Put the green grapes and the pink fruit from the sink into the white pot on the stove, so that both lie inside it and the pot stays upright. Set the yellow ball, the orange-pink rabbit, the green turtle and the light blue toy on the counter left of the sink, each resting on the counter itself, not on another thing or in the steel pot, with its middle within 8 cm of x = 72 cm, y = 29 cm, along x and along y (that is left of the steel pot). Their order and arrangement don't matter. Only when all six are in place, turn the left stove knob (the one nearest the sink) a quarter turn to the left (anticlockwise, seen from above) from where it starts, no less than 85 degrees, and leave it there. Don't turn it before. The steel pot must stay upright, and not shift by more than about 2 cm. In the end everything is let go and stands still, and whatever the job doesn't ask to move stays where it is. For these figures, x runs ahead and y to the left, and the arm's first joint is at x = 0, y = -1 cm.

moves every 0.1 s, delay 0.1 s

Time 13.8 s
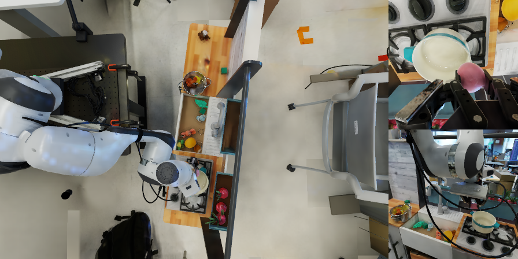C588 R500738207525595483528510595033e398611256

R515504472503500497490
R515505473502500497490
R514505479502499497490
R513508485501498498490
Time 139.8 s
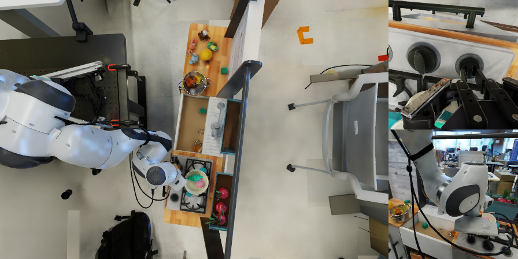C588 R479766207515598490497511599021e402621258

R495502500
R495502500
R496501500
R498500500
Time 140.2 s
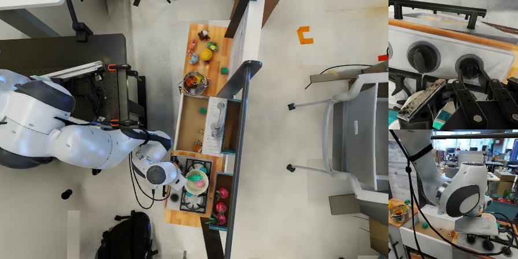C588 R478766207515598489494512599027e402621258

hold
hold
hold
hold
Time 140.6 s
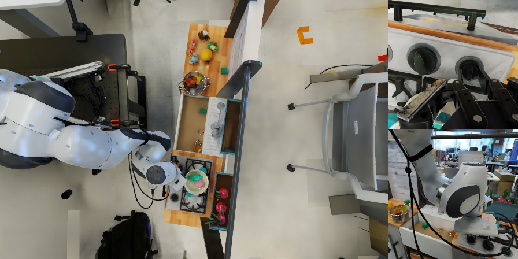C588 R478767207515598489495512599027e402621257

R500492500
R500485500
R499477501
R497470501
R494462502
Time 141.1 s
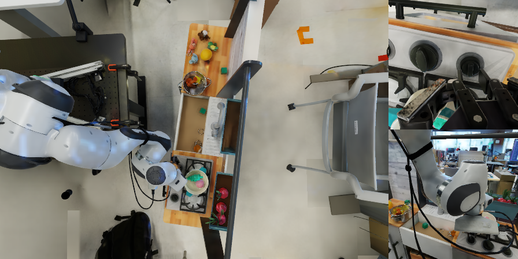C588 R479764207516598489495512599027e402619258

R490457503
R485453505
R481450506
R477449506501500503500
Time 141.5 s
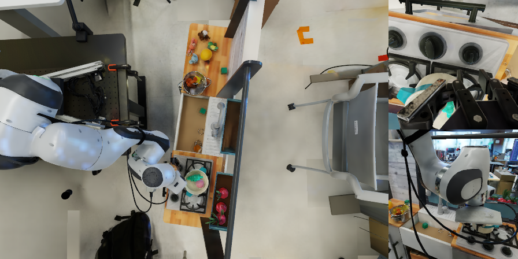C588 R479754207518598488496513599027e399611259

R475448506501500503500
R478461506501500504500
R481475506502500504500
R485487505502500504500
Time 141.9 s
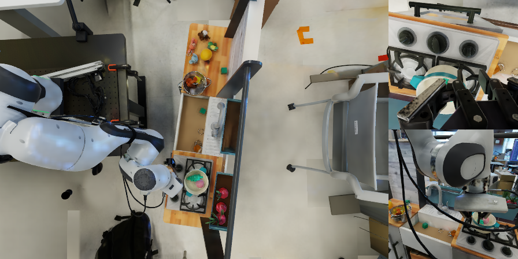C588 R476741207518598487496513599027e395601261

R489495503501500503500
R491498502501499503500
R493497501
R495496500
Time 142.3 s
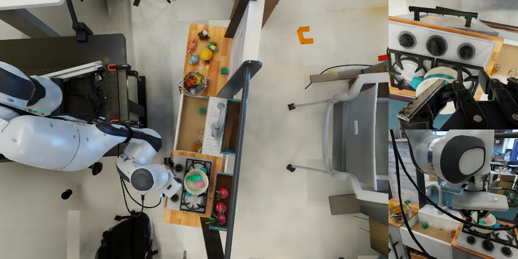C588 R474740208517598488496513599027e394598262

R497495500
R499496500
R499498501
hold
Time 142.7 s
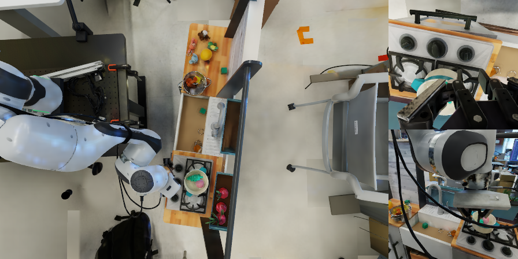C588 R473739208515598489496512599027e393598262

hold
hold
hold
hold
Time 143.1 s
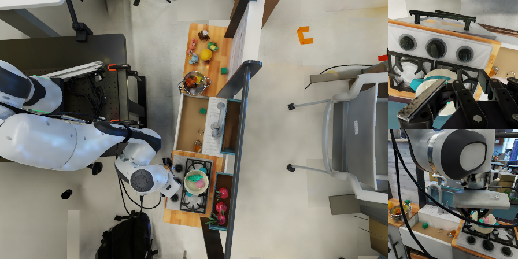C588 R472739208515598489495512599027e393597262

hold
R502501499
R502501499
R502501499
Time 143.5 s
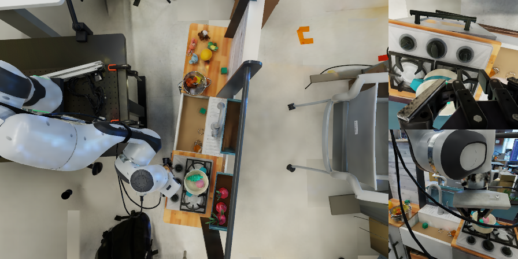C588 R472739208515598489495512599027e393597262

R502501499
R502501499
R502501499
R502501499
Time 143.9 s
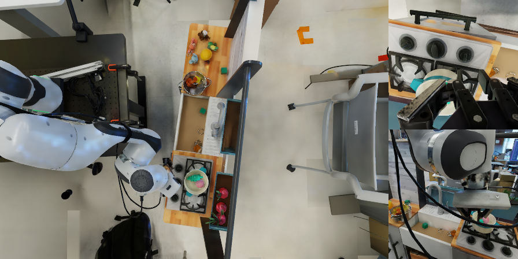C588 R472739208515598489495512599027e393597262

R502501499
R502501499
R502501499
R502501500
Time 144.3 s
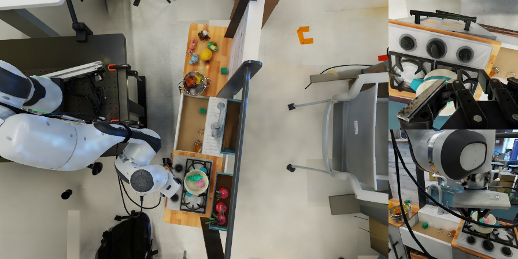C588 R472739208515598489495512599027e393597262

done
